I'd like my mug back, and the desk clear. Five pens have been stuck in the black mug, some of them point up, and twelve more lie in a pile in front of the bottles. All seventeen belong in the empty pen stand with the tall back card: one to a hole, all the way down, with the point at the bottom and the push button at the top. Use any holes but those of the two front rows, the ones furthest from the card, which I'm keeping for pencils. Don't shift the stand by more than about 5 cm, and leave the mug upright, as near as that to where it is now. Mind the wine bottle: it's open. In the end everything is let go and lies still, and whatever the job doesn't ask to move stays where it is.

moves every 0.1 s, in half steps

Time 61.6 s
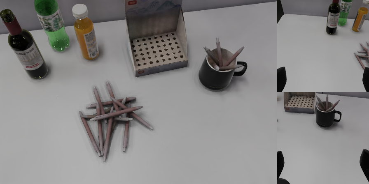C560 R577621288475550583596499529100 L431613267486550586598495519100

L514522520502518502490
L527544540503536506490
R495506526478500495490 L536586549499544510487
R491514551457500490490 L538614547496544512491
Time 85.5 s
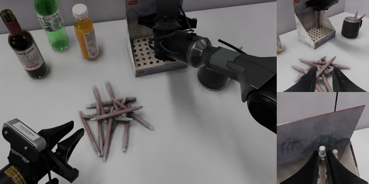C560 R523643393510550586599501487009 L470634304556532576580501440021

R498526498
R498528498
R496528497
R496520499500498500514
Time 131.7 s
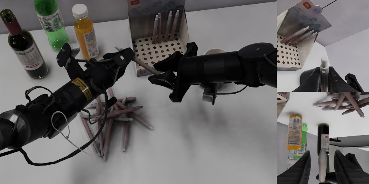C560 R509636338422556528466500406030 L495624345562519576548414482009

hold
R513492496
R528482489
R550476484514494488500
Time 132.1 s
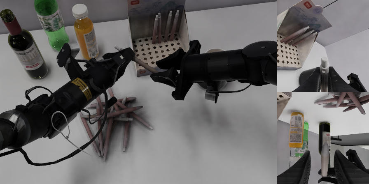C560 R511633338422555529465501406030 L495624345562519576547414483009

R567480479528488473500
R567494481549480452500
R562504486563476438500
R557512495574472429500 L513508524497504522492
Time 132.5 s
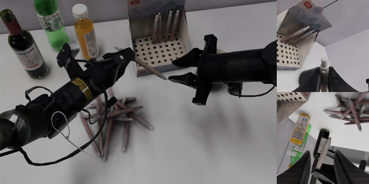C560 R520631335431563536480531407030 L495624345562520576548414484009

R555512499580468426500 L526516550494508544492
R554510501582464426500 L539526584498504578492
R554508503584462426500 L549536603501502601492
R554506503584460428495 L550544597506492606492
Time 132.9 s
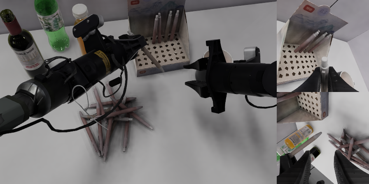C560 R529633334448568552516568428029 L502628359550544575578439484009

R536502505559470451495 L531532573511488582492
R534500504559468451500 L526528576520478581492
R538500503566464446500 L524522594534464581492
R546500500577456435500 L524520606545454587492
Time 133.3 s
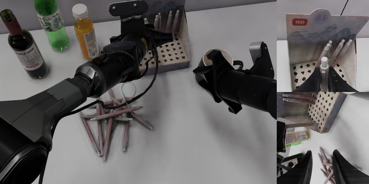C560 R537635335456563564548577458026 L509634373518551584598482489009

R552498501582452430500 L512518596534466561492
R551496499584448430500 L497512586520480531492
R555496497582444432500 L491502565509494511492
R555494495579442434500 L485492551505496505492
